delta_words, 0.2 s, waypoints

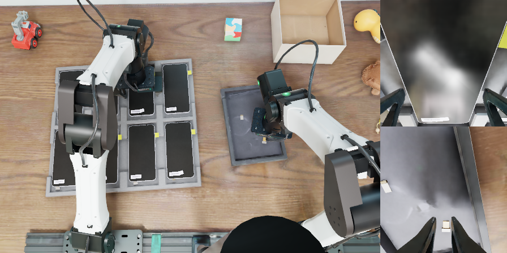R 200 849 284, 1 99 12, 98 1 -21, 19. L -161 865 405, 1 99 -12, 100 0 6, 91. Camera 885, -2 94 33, 100 2 0

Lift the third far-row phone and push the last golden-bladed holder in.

R left 1 up 5 near 20 tipaway 10 cw 1 tipright 4 open 1 L right 0 open 1
